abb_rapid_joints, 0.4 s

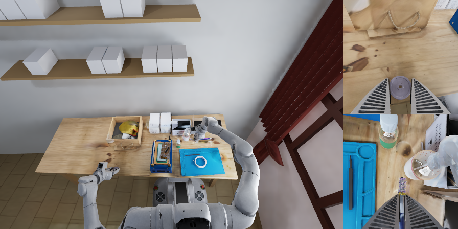R joints -4 -32 -97 -65 16 -26 59, 656 -137 73, 16 18 -97, 98 4 17, 8. L joints 112 39 -41 -107 -8 54 -58, 404 524 53, 58 -20 -78, -22 -97 9, 44. Camera -95 68 1306, 64 0 -76, -1 -100 -1
T_ROB_R: MoveAbsJ [-3.7,-31.8,-97.0,-65.2,16.4,-26.3,58.5], vmax, fine, tool0;
T_ROB_R: g_MoveTo 8.3;
T_ROB_L: MoveAbsJ [112.2,38.5,-41.2,-107.1,-8.3,54.3,-58.1], vmax, fine, tool0;
T_ROB_L: g_MoveTo 43.6;

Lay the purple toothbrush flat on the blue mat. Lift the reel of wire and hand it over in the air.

T_ROB_R: MoveAbsJ [-2.2,-37.9,-97.0,-83.7,18.1,-37.9,55.7], vmax, fine, tool0;
T_ROB_R: g_MoveTo 0.8;
T_ROB_L: MoveAbsJ [112.9,43.1,-43.9,-102.1,-13.9,52.4,-63.3], vmax, fine, tool0;
T_ROB_L: g_MoveTo 36.6;
